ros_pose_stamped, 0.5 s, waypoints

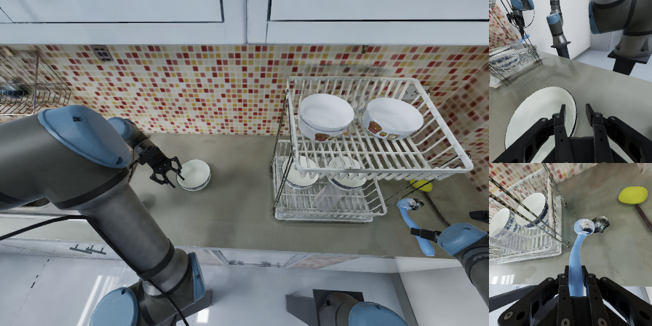R 250 -559 128, 46 26 -85, -5 -95 -32, 29. L 435 315 71, -50 -65 -58, -70 69 -18, 44. Camera 75 -7 758, 57 5 -82, 5 -100 -2
right_pose: {position: {x: 0.2495, y: -0.5588, z: 0.1278}, orientation: {x: -0.960, y: 0.064, z: -0.228, w: 0.152}}
right_gripper: {position: 0.0285}
left_pose: {position: {x: 0.4352, y: 0.3151, z: 0.0715}, orientation: {x: 0.304, y: -0.834, z: 0.248, w: 0.387}}
left_gripper: {position: 0.0444}

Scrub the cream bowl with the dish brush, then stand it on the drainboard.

right_pose: {position: {x: 0.1864, y: -0.4731, z: 0.1654}, orientation: {x: -0.885, y: 0.386, z: -0.167, w: 0.199}}
right_gripper: {position: 0.0002}
left_pose: {position: {x: 0.4342, y: 0.3141, z: 0.0690}, orientation: {x: 0.304, y: -0.834, z: 0.248, w: 0.388}}
left_gripper: {position: 0.0000}
